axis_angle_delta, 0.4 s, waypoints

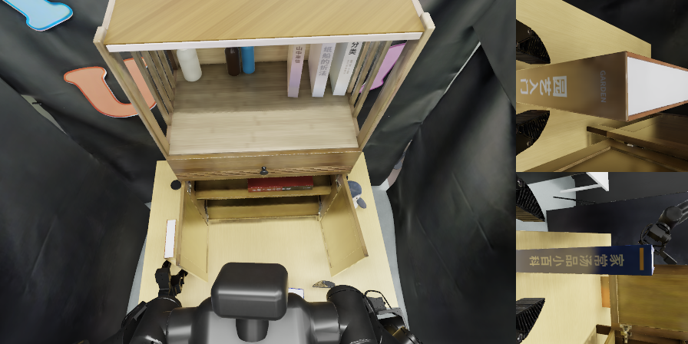R 84 -225 127, 13 96 -24, 99 -13 0, 86. L 254 341 122, 81 2 -59, 2 -100 -1, 55. Camera 24 -26 1427, 44 0 -90, -3 -100 -2

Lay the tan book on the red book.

right position: 0.0 0.0 0.0; rotation: 0.64 0.09 -0.77 0.1; gripper: 8.5
left position: 0.7 0.0 0.4; rotation: 0.03 0.58 -0.82 0.1; gripper: 1.4
